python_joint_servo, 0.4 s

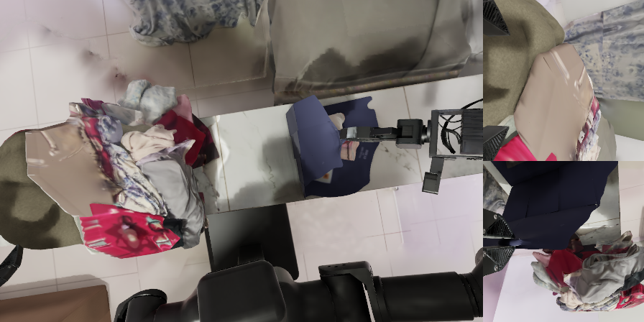R joints 7 -112 -6 -74 9 -88 1, 369 -317 287, 22 81 -54, 14 52 84, 9. L joints 40 54 98 -118 24 64 -95, 263 546 310, 72 -40 -57, -49 -87 -1, 103. Camera 308 -55 990, 5 1 -100, -16 -99 -2
right.servo_j([0.120, -1.956, -0.097, -1.291, 0.158, -1.535, 0.025])
right.gripper.move(0.009)
left.servo_j([0.698, 0.939, 1.702, -2.066, 0.416, 1.119, -1.654])
left.gripper.move(0.103)

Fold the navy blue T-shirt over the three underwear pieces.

right.servo_j([0.173, -2.031, -0.148, -1.243, 0.534, -1.561, -0.383])
right.gripper.move(0.000)
